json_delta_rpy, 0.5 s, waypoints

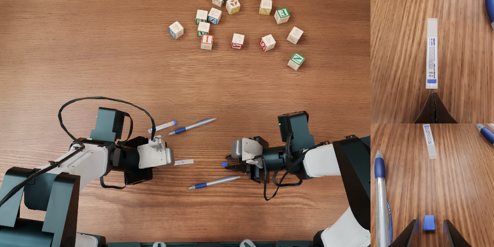R 220 -65 13, 4 83 -55, 100 -7 -2, 24. L 218 112 15, 5 -64 -77, -99 -11 2, 0. Camera 30 54 898, 32 -1 -95, -1 -100 0

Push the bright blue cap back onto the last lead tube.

{"right": {"rotation": {"roll": 0.0, "pitch": -0.1, "yaw": 0.0}, "grip": 0.20}, "left": {"position": {"x": -0.1, "y": 0.1, "z": -0.7}, "rotation": {"roll": 0.0, "pitch": 0.2, "yaw": 0.1}}}
